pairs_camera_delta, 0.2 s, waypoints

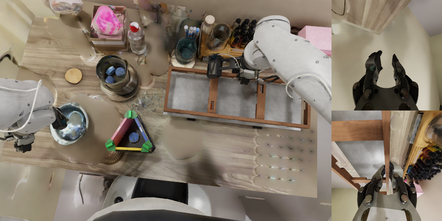R 245 -115 778, 0 17 98, 12 -98 17, 11. L -443 101 705, -55 45 70, 47 86 -18, 26. Camera 913, 0 -17 -99

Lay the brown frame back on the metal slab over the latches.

R: position x=+0 y=+0 z=+1 grip=-11 | L: position x=+0 y=+0 z=+0 grip=+1
